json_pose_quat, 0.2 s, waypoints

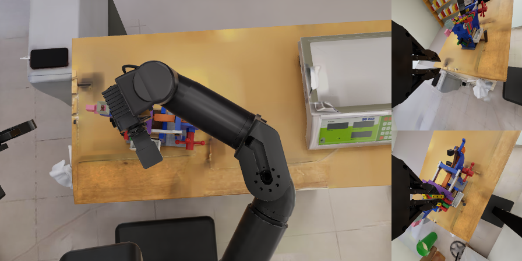R 438 -39 218, 17 7 -98, -39 92 0, 12. L 438 254 220, 49 -31 -82, -11 91 -41, 21. Camera 206 -187 1113, 21 -1 -98, -6 -100 0
{"right": {"position": [0.438, -0.039, 0.218], "rotation": [0.089, -0.198, 0.976, 0.020], "gripper": 0.012}, "left": {"position": [0.438, 0.254, 0.220], "rotation": [0.236, -0.106, 0.947, -0.188], "gripper": 0.021}}

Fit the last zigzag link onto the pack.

{"right": {"position": [0.438, -0.039, 0.215], "rotation": [0.092, -0.194, 0.977, 0.021], "gripper": 0.000}, "left": {"rotation": [0.236, -0.104, 0.948, -0.187]}}
